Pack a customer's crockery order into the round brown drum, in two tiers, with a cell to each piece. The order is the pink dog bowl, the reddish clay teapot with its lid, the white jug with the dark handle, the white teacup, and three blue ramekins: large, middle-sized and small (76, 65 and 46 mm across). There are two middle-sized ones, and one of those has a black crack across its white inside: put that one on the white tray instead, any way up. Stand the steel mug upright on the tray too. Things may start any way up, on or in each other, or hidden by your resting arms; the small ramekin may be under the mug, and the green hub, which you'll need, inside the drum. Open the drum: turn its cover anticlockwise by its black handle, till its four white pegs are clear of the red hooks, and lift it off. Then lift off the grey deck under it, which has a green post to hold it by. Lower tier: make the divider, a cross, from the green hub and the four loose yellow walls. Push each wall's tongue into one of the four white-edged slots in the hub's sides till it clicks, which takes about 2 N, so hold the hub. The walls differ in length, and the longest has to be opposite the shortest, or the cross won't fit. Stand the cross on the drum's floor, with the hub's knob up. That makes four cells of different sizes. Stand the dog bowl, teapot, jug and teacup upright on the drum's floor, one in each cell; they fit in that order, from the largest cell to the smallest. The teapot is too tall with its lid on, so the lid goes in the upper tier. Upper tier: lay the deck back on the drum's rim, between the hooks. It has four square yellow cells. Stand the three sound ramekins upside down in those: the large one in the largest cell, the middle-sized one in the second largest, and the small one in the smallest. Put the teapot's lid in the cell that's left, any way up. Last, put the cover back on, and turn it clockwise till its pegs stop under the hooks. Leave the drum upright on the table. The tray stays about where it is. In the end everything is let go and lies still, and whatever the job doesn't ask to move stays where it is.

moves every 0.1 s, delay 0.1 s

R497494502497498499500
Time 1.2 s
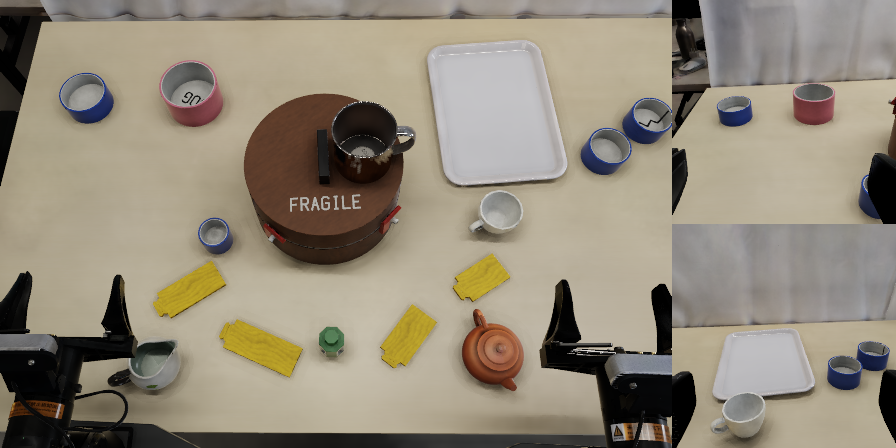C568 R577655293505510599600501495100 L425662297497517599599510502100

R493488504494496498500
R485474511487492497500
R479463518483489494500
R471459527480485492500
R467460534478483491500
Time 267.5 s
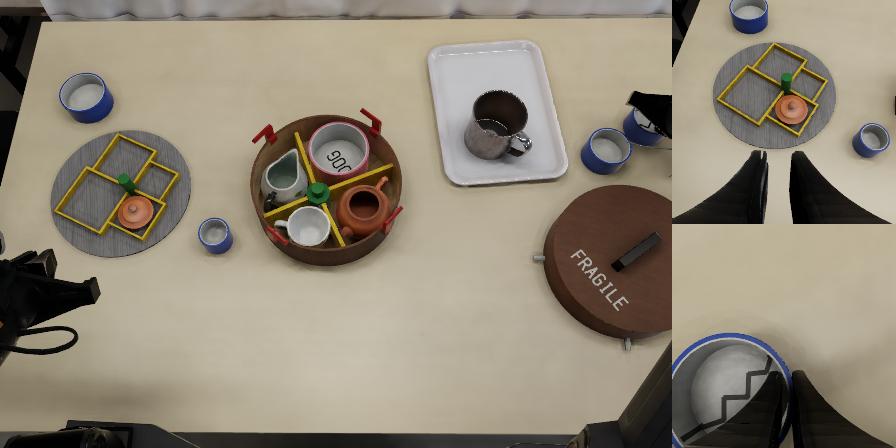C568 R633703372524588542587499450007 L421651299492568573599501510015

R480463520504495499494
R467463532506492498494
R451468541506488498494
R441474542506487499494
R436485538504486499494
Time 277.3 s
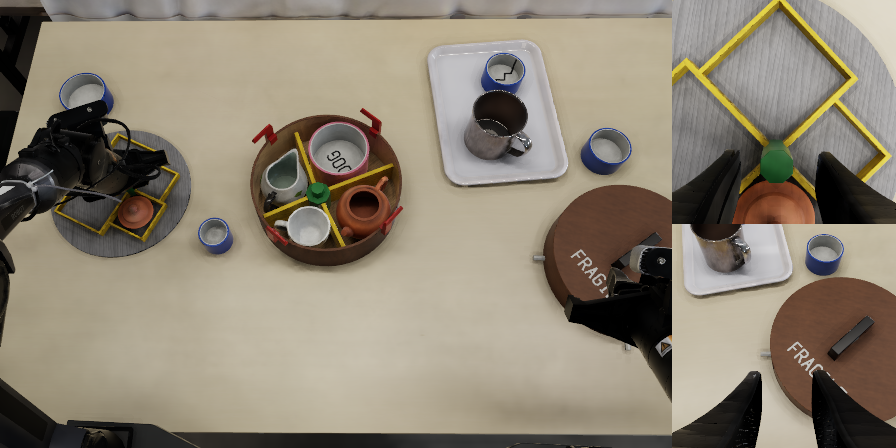C568 R581653295510571570599497488028 L420701347489594533595500532042

L498510501
L498505500
L499502499
L498502499
L499501499
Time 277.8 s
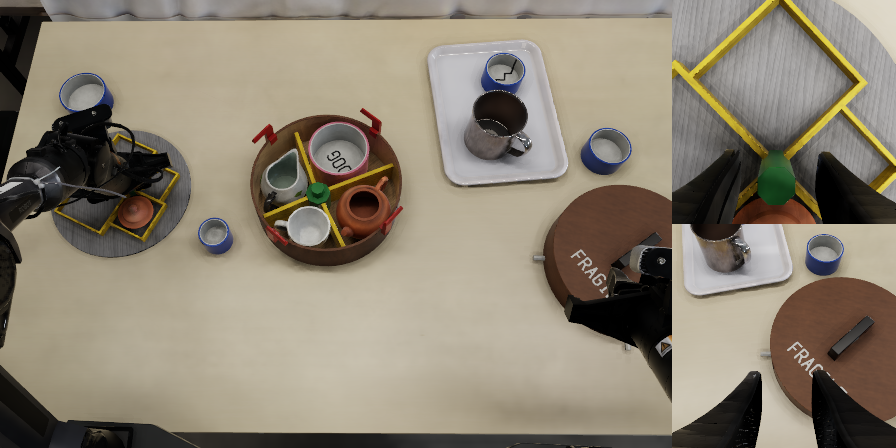C568 R581653295510571570599497488028 L420704347489594533595500532042

L498501499
hold
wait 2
L501501499499500500465
L500501499499500500465
L500500499499500500478
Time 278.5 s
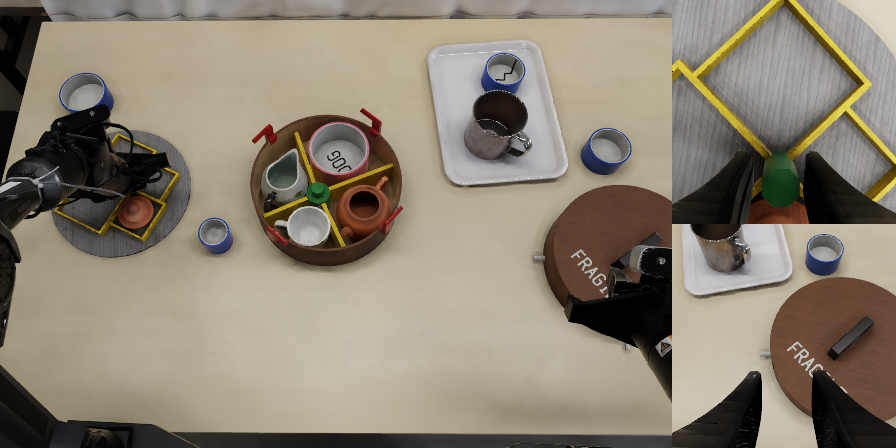C568 R581653295510571570599497488028 L419704347488594533594500533023

L500500499500500500491
L500500499500500500491
L500500499499500500491
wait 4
L500494500
L500488500
L505476500501502500490
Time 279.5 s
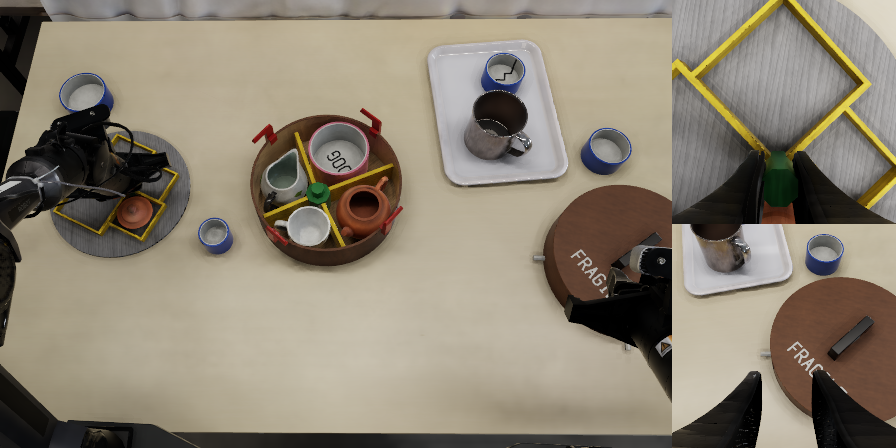C568 R581653295510571570599497488028 L419704347488594532594501533017

L509464501503504500490
L522450502507511501490
L535441504510517501490
L549438503511523501490
L555437501511526501490
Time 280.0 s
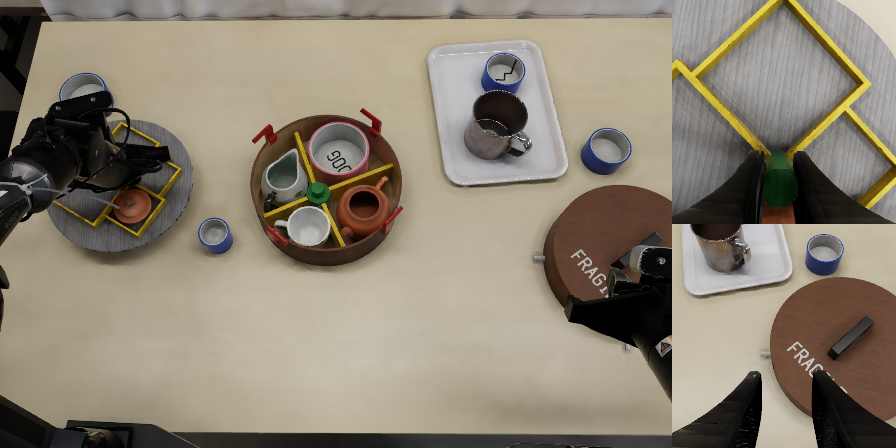C568 R581653295510571570599497488028 L425691345491593535597501522017

L561441499511529501490
L564444498510531501490
L569455498508534501490
L573463497505535501490
L576478496502536501490
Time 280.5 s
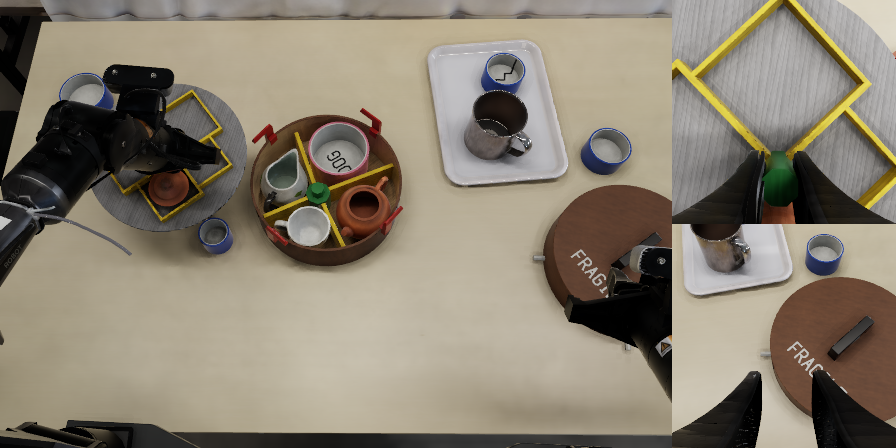C568 R581653295510571570599497488028 L449672344506590543598502481017

L578489495499536502490
L578505495497536503490
L578513494495535503490
L575517495496533502490
L573518495496531501490
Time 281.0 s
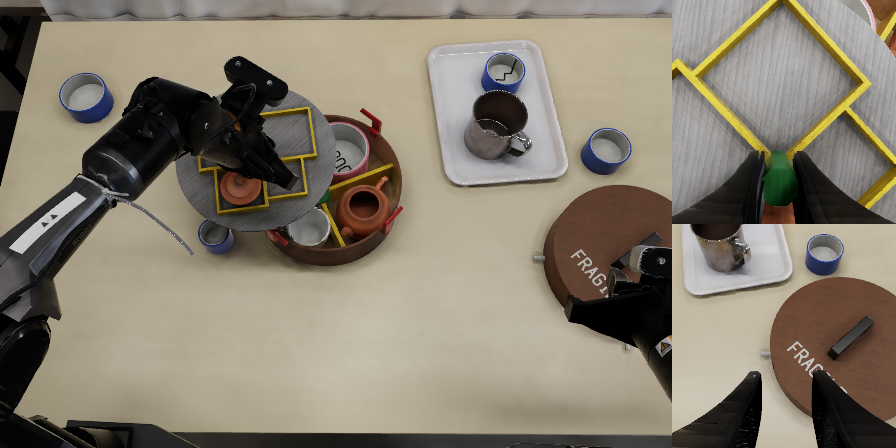C568 R581653295510571570599497488028 L480673341522593530577503437017

L558513496498524500490
L545508496500518499490
L526501498501510499490
L514495500502505498490
L508493501502502498490
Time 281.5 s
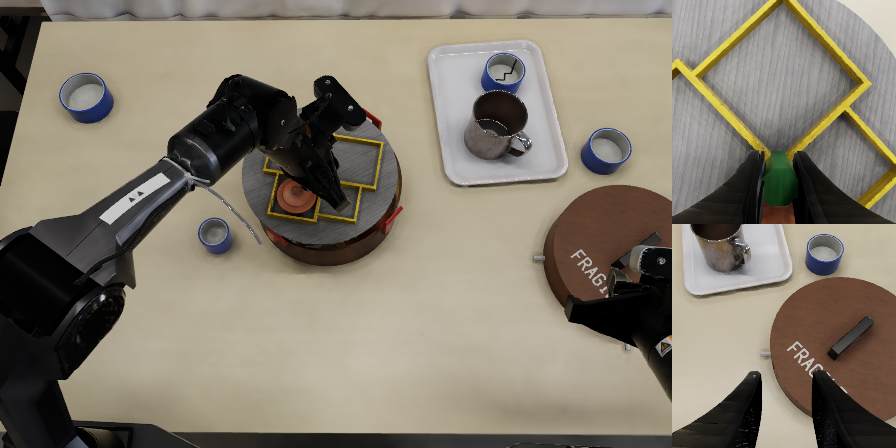C568 R581653295510571570599497488028 L497681339526595518557500418017

L506492502502501498490
L506492502502501498490
L506492501502501498490
L505494501
L504495500
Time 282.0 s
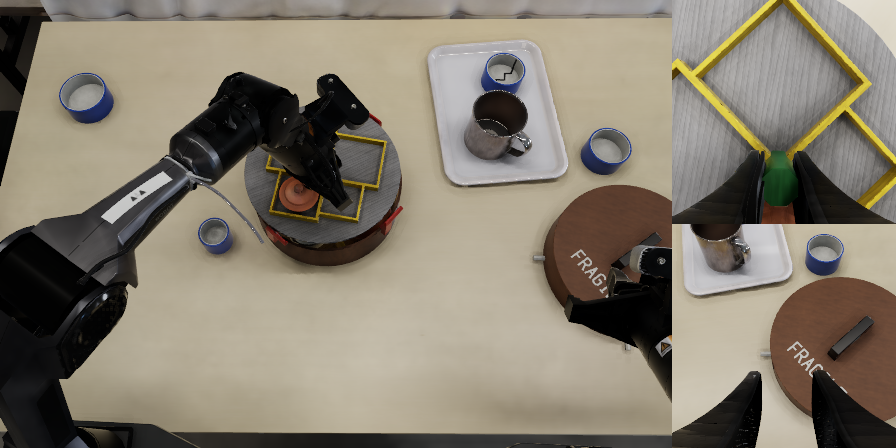C568 R581653295510571570599497488028 L498680339527595518556500417017

L502496501
L501496501
L501497501
L501497501
L501497501
L500498501
L500498501
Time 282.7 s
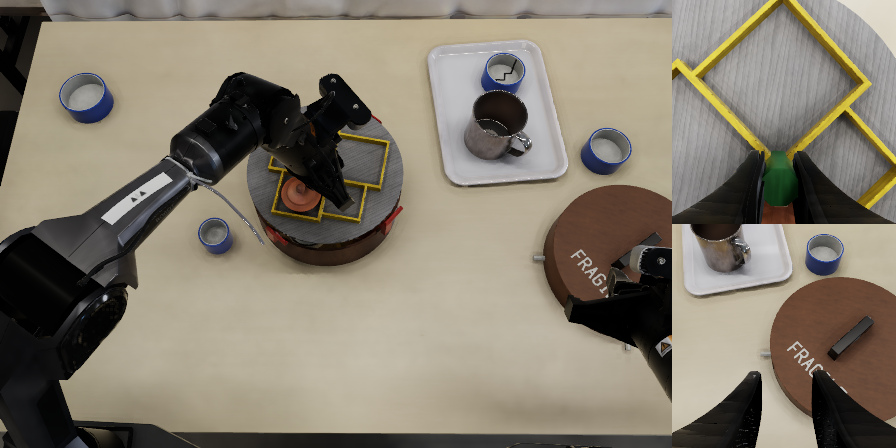C568 R581653295510571570599497488028 L499679339528594518556500417017

hold
hold
hold
L500500501503499500490
L499500501505499500490
L499501500507499501490
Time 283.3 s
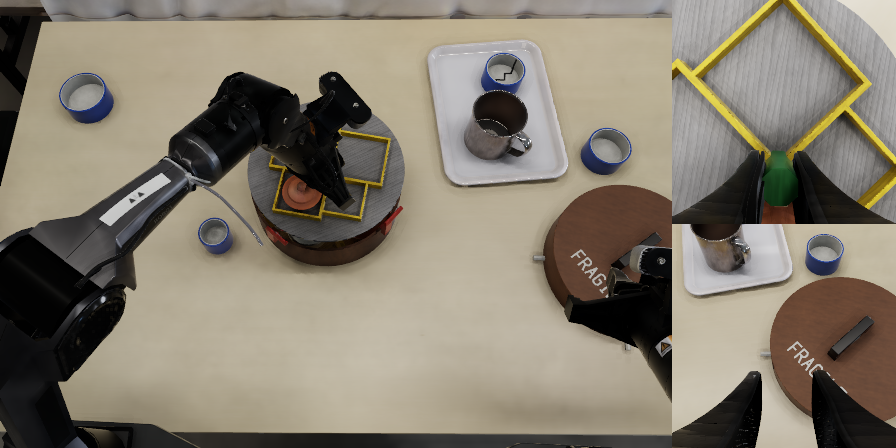C568 R581653295510571570599497488028 L499678340529594521556501417017

L498502500508500502490
L498506500507500502490
L498509500505500502490
L497509500503499502490
L497510500
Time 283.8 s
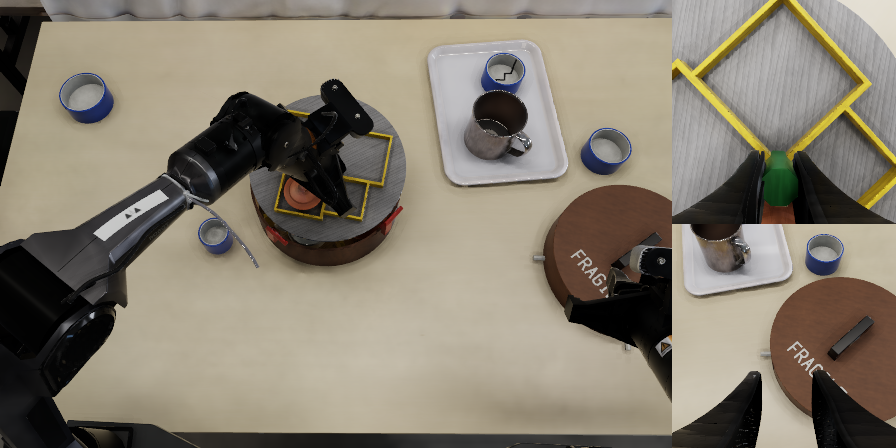C568 R581653295510571570599497488028 L500679340528591529555509417017

L497510500
L497509500
L498507498
L498505497
L498505495
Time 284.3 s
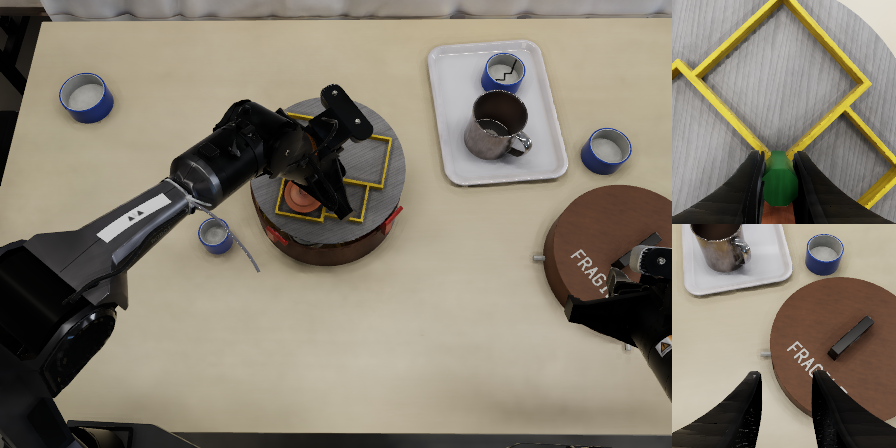C568 R581653295510571570599497488028 L500681340528591530556510418017

L498505493
L497506495499500501490
L497507497496500501490
L497508499494500501490
L497510500491500500490
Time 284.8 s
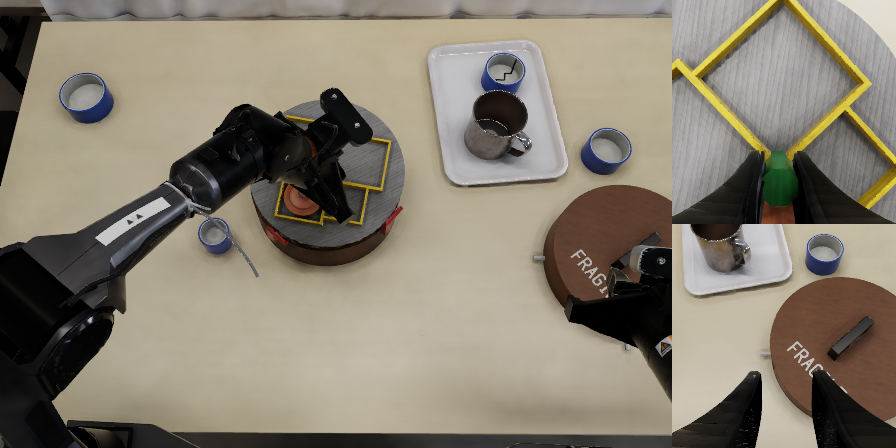C568 R581653295510571570599497488028 L500681339528591530556510418017

L498512500490500500490
L498513499490500501490
L498514499492500501490
L497515499494500501490
L497516499495500502490
